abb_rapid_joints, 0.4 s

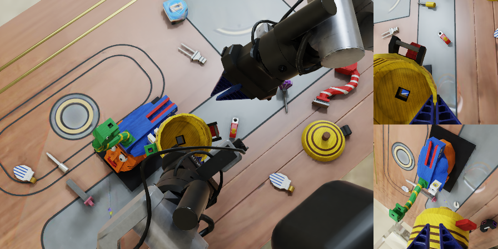R joints -79 -75 31 -108 -104 80 31, 412 -113 277, 36 45 -82, -79 -31 -52, 13. L joints -89 65 -44 -129 90 71 93, 338 -10 238, 30 -57 -76, -94 -4 -34, 4. Camera 142 183 1201, 26 -21 -94, -63 -78 0
T_ROB_R: MoveAbsJ [-79.5,-75.5,30.9,-108.2,-104.4,80.0,30.6], vmax, fine, tool0;
T_ROB_R: g_MoveTo 12.6;
T_ROB_L: MoveAbsJ [-88.6,65.2,-43.7,-128.6,90.2,71.2,92.7], vmax, fine, tool0;
T_ROB_L: g_MoveTo 4.3;

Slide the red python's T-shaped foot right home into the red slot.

T_ROB_R: MoveAbsJ [-60.8,-90.6,20.4,-115.6,-110.8,66.9,20.4], vmax, fine, tool0;
T_ROB_R: g_MoveTo 11.6;
T_ROB_L: MoveAbsJ [-95.8,63.7,-41.3,-121.0,97.5,76.9,92.4], vmax, fine, tool0;
T_ROB_L: g_MoveTo 0.0;
